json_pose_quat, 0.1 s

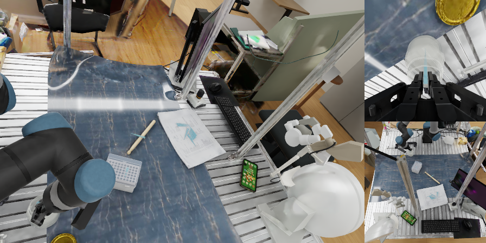R 266 -223 99, -38 26 -89, -57 -82 1, 8. Camera 325 -508 782, 46 56 -69, 89 -31 34
{"arm": {"position": [0.266, -0.223, 0.099], "rotation": [0.068, -0.927, 0.289, 0.228], "gripper": 0.008}}

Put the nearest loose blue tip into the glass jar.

{"arm": {"position": [0.267, -0.223, 0.097], "rotation": [0.070, -0.927, 0.288, 0.230], "gripper": 0.002}}
